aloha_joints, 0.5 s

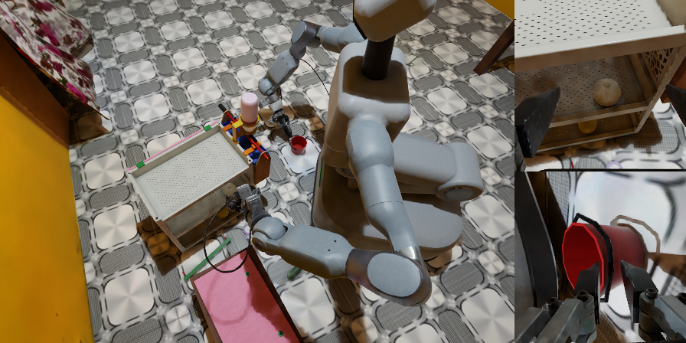R joints -12 43 -84 52 56 -17 -73, 202 -283 76, -55 55 -62, 52 -36 -78, 19. L joints -15 13 80 -119 -57 -1 28, 365 250 398, 50 -67 -56, -80 -60 0, 87. Camera 208 707 1366, 9 -49 -87, -98 -18 0
[-0.253, 0.230, 1.399, -2.071, -0.995, -0.020, 0.497, 0.86, -0.215, 0.758, -1.462, 0.913, 0.969, -0.301, -1.271, 0.19]

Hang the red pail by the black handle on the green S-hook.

[-0.253, 0.230, 1.399, -2.071, -0.995, -0.020, 0.497, 0.87, -0.216, 0.762, -1.462, 0.909, 0.970, -0.300, -1.271, 0.00]
